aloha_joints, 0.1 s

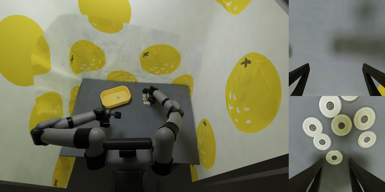R joints -50 20 -54 -63 7 60 -47, 534 -165 25, 5 5 -100, 80 -60 1, 44. L joints -53 74 -73 -141 -6 59 -57, 308 192 128, 1 2 -100, -100 -3 -1, 89. Camera -167 -44 1167, 55 -4 -83, -3 -100 2
[-0.928, 1.294, -1.282, -2.462, -0.110, 1.027, -0.993, 0.99, -0.868, 0.341, -0.950, -1.107, 0.116, 1.044, -0.818, 0.48]

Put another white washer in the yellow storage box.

[-0.928, 1.294, -1.282, -2.462, -0.110, 1.027, -0.993, 0.99, -0.844, 0.327, -0.942, -1.085, 0.103, 1.025, -0.806, 0.49]
